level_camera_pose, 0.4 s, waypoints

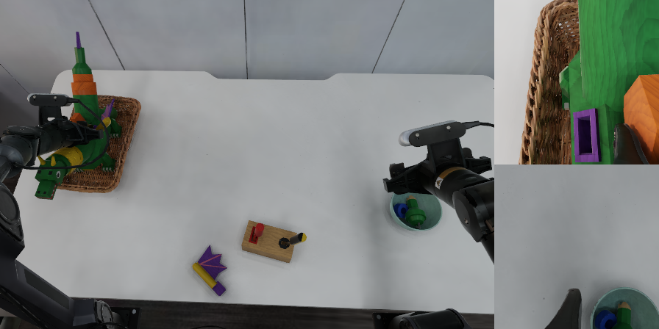R 306 579 283, 7 77 63, 97 -21 15, 81. L -432 712 456, 2 76 65, 100 0 -3, 34. Camera 855, -2 90 44, 100 3 0
R577645321507577563597479515081 L392678364502576565600500497034

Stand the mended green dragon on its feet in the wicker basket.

R558651325493584554594487531081 L390669363501578563600501498035
